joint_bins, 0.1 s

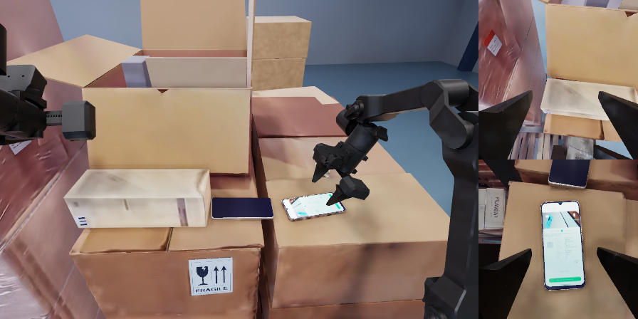R joints -3 114 84 -61 -25 -96, 371 -255 64, 2 42 -91, 100 5 4, 86. L joints 0 69 73 -44 0 0, 351 311 281, 76 0 -65, 0 -100 0, 86. Camera -125 28 514, 83 -10 -56, -13 -99 0

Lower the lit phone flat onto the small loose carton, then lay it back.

127 129 128 129 128 126 254 128 128 128 128 128 128 255
